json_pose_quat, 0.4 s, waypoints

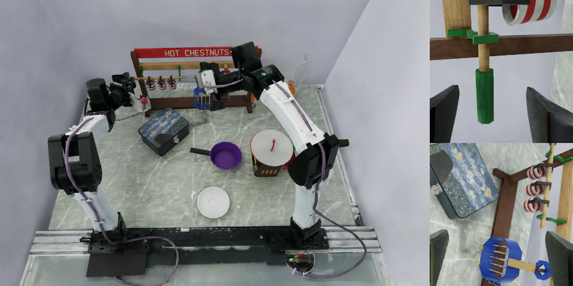R 402 31 324, 12 88 -45, 77 21 61, 87. L 546 308 213, 85 -46 -25, -29 -1 -96, 62. Camera -175 17 953, 52 -4 -85, -2 -100 3
{"right": {"position": [0.402, 0.031, 0.324], "rotation": [0.177, -0.391, -0.756, -0.493], "gripper": 0.087}, "left": {"position": [0.546, 0.308, 0.213], "rotation": [0.275, -0.455, 0.647, -0.547], "gripper": 0.062}}

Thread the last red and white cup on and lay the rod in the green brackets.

{"right": {"position": [0.401, 0.031, 0.326], "rotation": [0.179, -0.392, -0.755, -0.494], "gripper": 0.088}, "left": {"position": [0.508, 0.322, 0.225], "rotation": [0.274, -0.449, 0.651, -0.548], "gripper": 0.088}}
